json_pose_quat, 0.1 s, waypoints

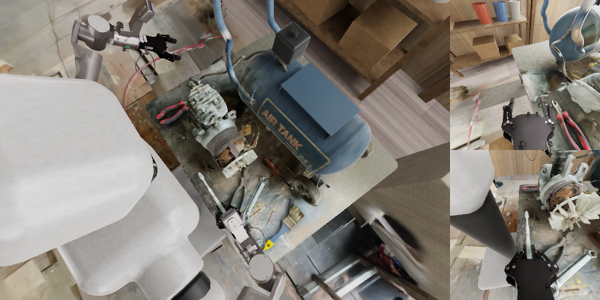R 133 -118 52, 6 82 -56, 99 -11 -5, 13. L 360 428 156, 75 -35 -57, -41 -91 2, 70. Camera 128 -148 896, 17 21 -96, 77 -63 0
{"right": {"position": [0.133, -0.118, 0.052], "rotation": [0.329, -0.668, -0.580, -0.331], "gripper": 0.013}, "left": {"position": [0.360, 0.428, 0.156], "rotation": [0.107, 0.867, -0.179, 0.453], "gripper": 0.070}}

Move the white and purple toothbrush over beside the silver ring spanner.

{"right": {"position": [0.130, -0.212, 0.050], "rotation": [0.282, -0.748, -0.484, -0.355], "gripper": 0.000}}
